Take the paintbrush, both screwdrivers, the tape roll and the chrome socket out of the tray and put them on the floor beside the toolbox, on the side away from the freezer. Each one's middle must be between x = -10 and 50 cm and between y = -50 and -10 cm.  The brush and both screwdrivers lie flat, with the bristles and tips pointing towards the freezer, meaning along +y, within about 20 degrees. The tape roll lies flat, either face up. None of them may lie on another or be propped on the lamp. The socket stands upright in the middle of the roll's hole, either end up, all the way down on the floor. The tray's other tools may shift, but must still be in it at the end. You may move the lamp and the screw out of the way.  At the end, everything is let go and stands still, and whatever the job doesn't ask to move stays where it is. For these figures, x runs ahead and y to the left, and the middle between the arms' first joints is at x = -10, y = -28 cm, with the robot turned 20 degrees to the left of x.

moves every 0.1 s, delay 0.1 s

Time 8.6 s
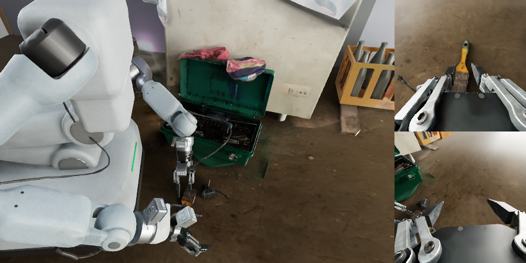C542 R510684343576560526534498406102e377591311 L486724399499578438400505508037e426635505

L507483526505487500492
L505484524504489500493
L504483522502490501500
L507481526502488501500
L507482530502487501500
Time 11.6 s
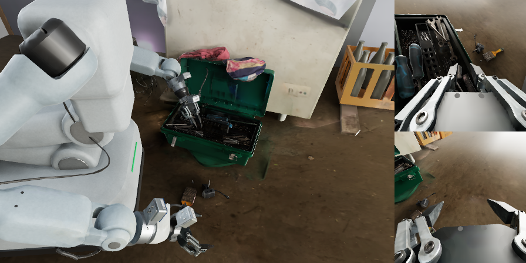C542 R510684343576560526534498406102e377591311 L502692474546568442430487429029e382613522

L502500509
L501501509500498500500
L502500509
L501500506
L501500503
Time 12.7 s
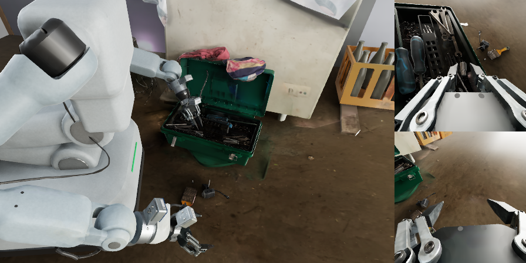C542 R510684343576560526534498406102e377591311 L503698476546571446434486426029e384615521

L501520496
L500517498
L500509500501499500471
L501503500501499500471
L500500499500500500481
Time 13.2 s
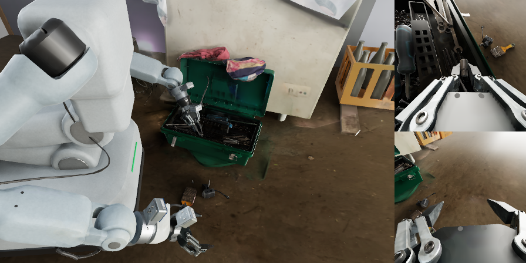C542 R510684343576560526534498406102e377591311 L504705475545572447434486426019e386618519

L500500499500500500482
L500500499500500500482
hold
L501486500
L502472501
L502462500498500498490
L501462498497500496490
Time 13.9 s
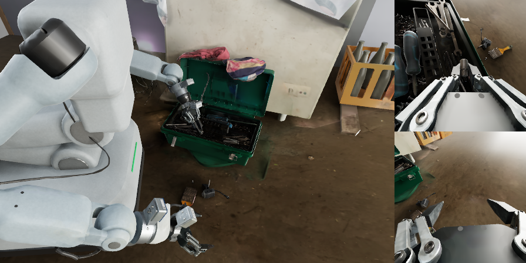C542 R510684343576560526534498406102e377591311 L504699475545572447435486425019e385617520

L499478498
L500491499
hold
hold
hold
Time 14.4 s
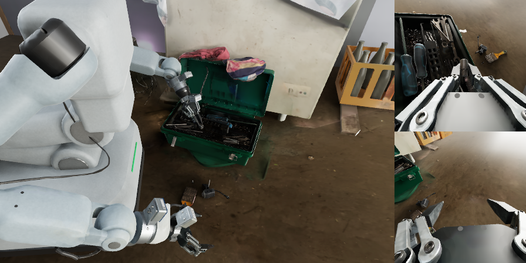C542 R510684343576560526534498406102e377591311 L504691474547569446435486426019e382614520

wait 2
L499501489504504498490
L498502478508509496490
L499501467511513494490
L501501465512515493490
L500501463511516493490
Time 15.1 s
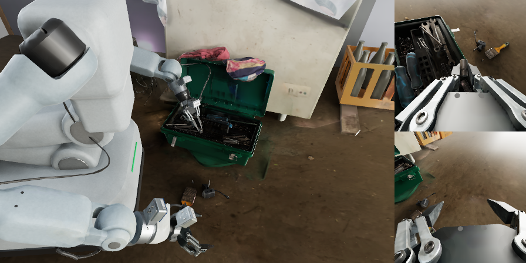C542 R510684343576560526534498406102e377591311 L503693466544574449425499434019e385614522

L500502464510516492490
L501502465510516492490
L501503466510516492490
L502503468510516492490
L501504468509516492490
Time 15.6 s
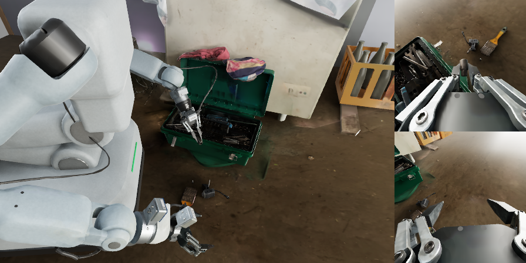C542 R510684343576560526534498406102e377591311 L503695450540578452411521459019e394617525

L501505469509516492490
L500505470508517492490
L501506471508517492490
L502508473508517492490
L502509473507517492490
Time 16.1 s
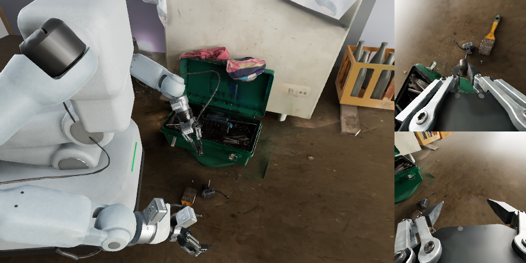C542 R510684343576560526534498406102e377591311 L503697438538580454408537488019e404620526

L502509475507517493490
L502510477507518493490
L503510477507518492490
L503512479507518492490
L502511478506518493490
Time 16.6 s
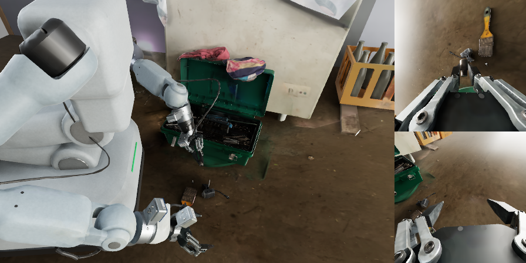C542 R510684343576560526534498406102e377591311 L504702425534581453417549525019e417624524

L503511481506517492490
L503511481506517492490
L503512480507517491490
L504511480507517491490
L502511480507517491490
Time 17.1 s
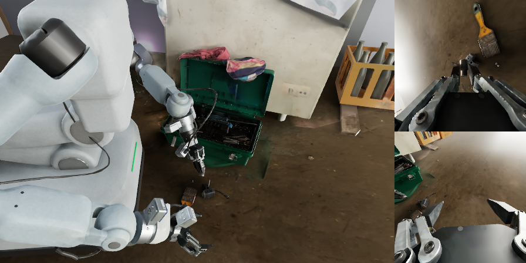C542 R510684343576560526534498406102e377591311 L506707415531582452437556554019e427627520

L503511481507516490490
L502511480507516490490
L502511480507516490490
L503510480507516489490
L502510481508516489490
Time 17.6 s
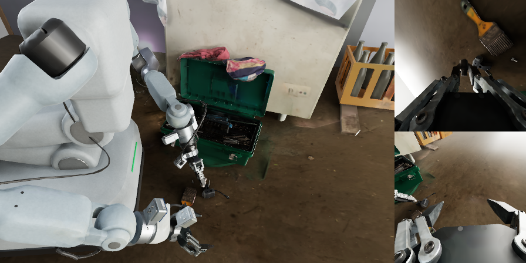C542 R510684343576560526534498406102e377591311 L507712406532583454466556576019e436629515

L501511481508515488490
L501510481507515488490e511505485
L499511481507515489490
L501511481508514488490
L502510480508515487490
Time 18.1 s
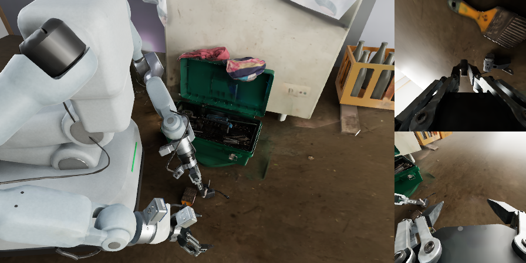C542 R510684343576560526534498406102e377591311 L507716397537582456495549587019e442631510

L500511480508515488490
L501511482508514488490
L501510482507514487490
L501510482507514487490
L501511483508514487490
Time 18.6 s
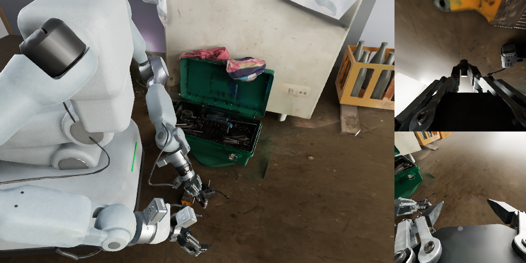C542 R510684343576560526534498406102e377591311 L508721387545578456530533590019e449632501

L501510482507514486490
L501511482507513486490
L501514484508513487490
L501514485507512488490
L502512491505508491490
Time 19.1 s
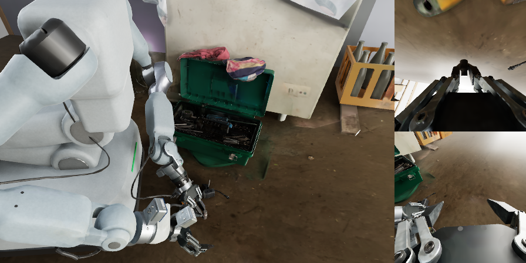C542 R510684343576560526534498406102e377591311 L508725378552572454554513583019e454633494

L501513496503504495490
L502511497501502497490
L501511498
L499510498501502499490
L499509498
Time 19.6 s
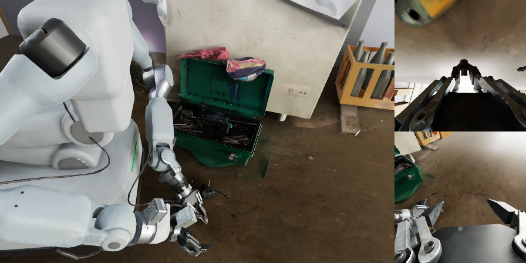C542 R510684343576560526534498406102e377591311 L509730376555569454561504579019e455634489

L500508498501502499490e494504495
L500508498e493504494
L500508498501501499490
L501504498
L500501498
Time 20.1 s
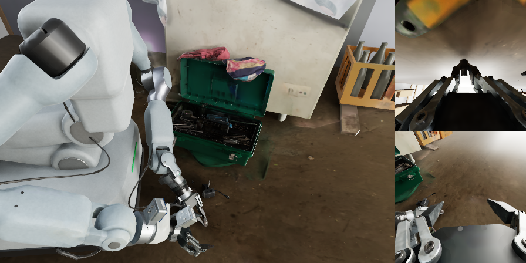C542 R510684343576560526534498406102e377591311 L509734375555569454562502578019e454635487

hold
hold
hold
L499500498
hold
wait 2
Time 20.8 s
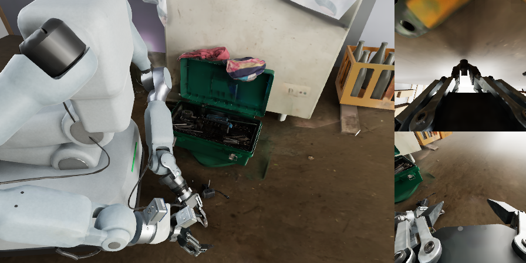C542 R510684343576560526534498406102e377591311 L509734375555569453563502578019e454635486

L500502500
L500503500
L500504500
L500504500
L500504500
L500504501
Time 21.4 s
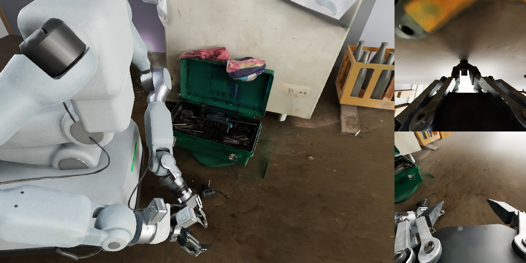C542 R510684343576560526534498406102e377591311 L509735375555569453563502578019e454635485

L500500500
L500500500
hold
hold
L500500500500500500522
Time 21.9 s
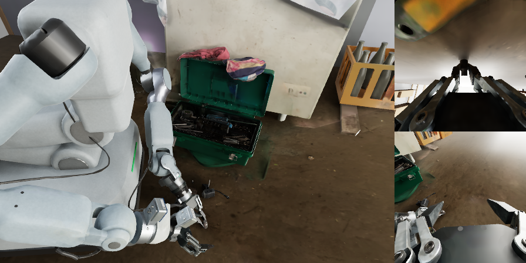C542 R510684343576560526534498406102e377591311 L509736374555569453563502578019e453635485

L500500500500500500522
L500500500500500500519
L501500500500500500506
hold
hold
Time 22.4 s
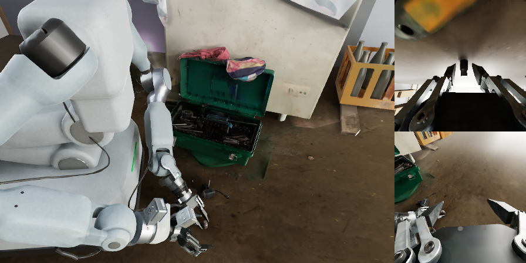C542 R510684343576560526534498406102e377591311 L509736374555569453563502577039e454635485

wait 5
L493488507499499501500
L486477514
L489470519497496508500
L494468518495494514500
L504467518492491514491
L505472517491489513491
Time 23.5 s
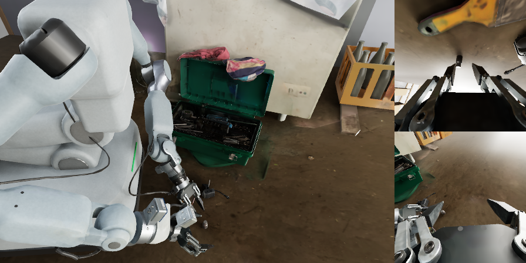C542 R510684343576560526534498406102e377591311 L505726383548574454556514582038e452632498

L503477517491488512493
L503479517491487511500
L503482518490486511500
L504483518489486510500
L503485518490486509500
